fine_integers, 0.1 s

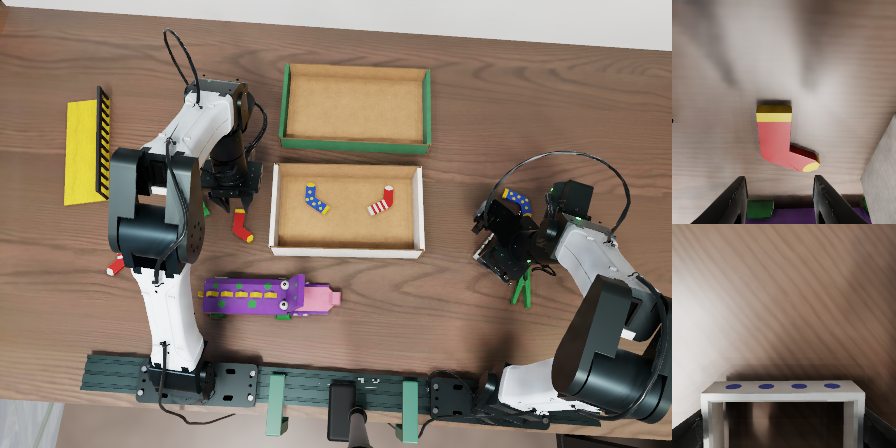R 276 -267 19, 21 29 -94, 78 -62 -2, 63. L 317 219 50, -36 -1 -93, 2 -100 0, 32. Camera 10 23 925, 31 1 -95, 6 -100 1
27564,-26721,1930,-26418,-12714,-4686,6328,31716,21889,4966,30846,325,-5780,3210

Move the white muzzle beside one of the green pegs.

28048,-26931,1816,-26362,-12633,-4953,2242,31799,21903,5227,30838,316,-5709,3218
